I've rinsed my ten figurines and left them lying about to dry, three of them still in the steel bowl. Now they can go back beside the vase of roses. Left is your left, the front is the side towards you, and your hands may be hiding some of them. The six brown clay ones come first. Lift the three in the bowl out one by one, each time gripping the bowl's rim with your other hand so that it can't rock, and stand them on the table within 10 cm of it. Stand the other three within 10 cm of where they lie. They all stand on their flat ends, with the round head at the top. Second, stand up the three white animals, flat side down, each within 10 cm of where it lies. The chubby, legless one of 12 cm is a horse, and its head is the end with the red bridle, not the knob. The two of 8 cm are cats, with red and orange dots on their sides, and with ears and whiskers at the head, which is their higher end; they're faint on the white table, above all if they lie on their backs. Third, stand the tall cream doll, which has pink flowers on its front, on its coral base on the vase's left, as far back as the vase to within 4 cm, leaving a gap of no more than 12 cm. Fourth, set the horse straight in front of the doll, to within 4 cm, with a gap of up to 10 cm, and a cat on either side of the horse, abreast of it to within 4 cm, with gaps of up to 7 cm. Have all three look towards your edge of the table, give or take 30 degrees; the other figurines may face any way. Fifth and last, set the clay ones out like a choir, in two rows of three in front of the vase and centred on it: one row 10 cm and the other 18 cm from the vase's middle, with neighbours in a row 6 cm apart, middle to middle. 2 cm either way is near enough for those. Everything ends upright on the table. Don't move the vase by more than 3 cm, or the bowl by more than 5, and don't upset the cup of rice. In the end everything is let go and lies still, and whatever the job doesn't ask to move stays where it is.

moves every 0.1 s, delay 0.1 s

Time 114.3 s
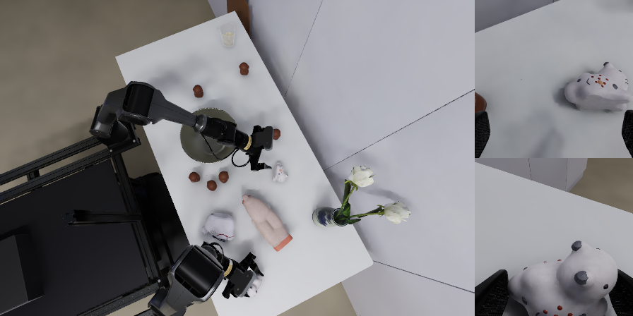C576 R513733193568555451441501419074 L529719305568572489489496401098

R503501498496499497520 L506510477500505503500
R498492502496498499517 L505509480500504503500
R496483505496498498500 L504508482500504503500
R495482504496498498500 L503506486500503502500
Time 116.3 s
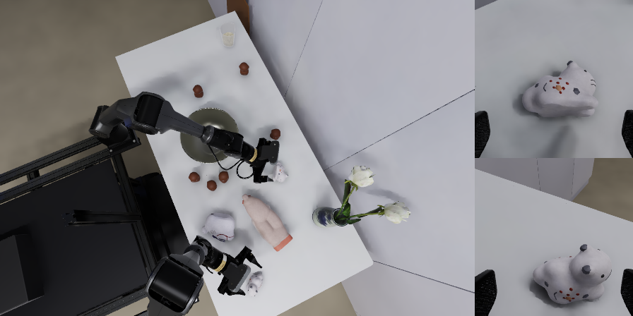C576 R510725199571553453443502418093 L531723294564576484482495402098

R500497497
R500498498
hold
hold
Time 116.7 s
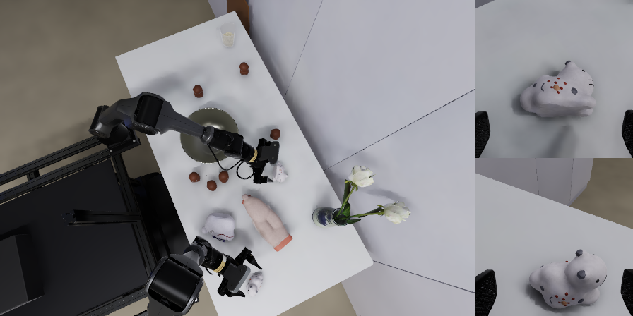C576 R510724198571551452444501417093 L531724294563576484482495402098

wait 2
L508509497501500499500
L515518494502499497500
L518523493502499498500
L519523493
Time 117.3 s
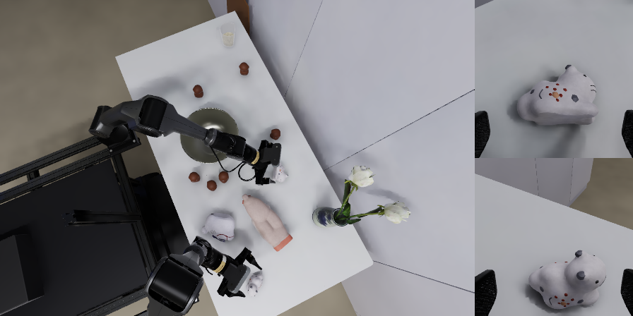C576 R510724198571551452444501417093 L533726293564575485482495402098

L518517495
L515513497
L510510499
L507508500
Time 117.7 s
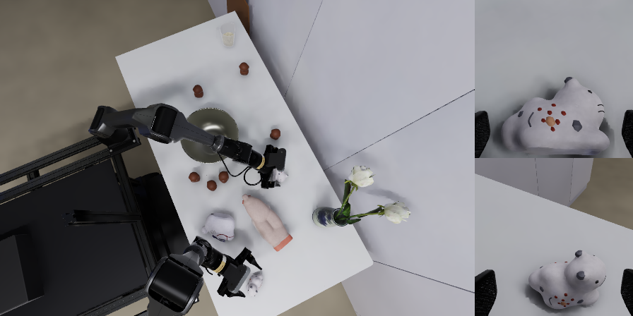C576 R510724198571551452444501417093 L539733291565575486482497402098

L503505500501500499492
L501502501501500499492
L501500501500500499495
hold
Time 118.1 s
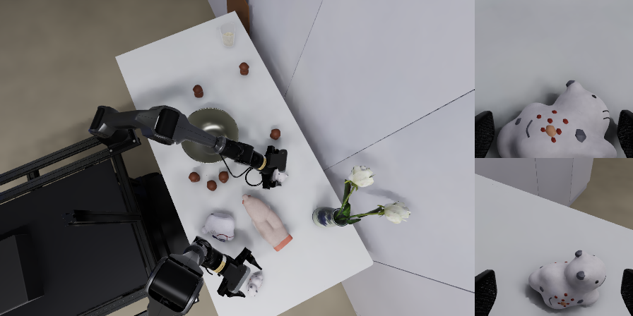C576 R510724198571551452444501417093 L540735291565575486483497402091

hold
hold
L501500500500500500460
L500500500500500500460
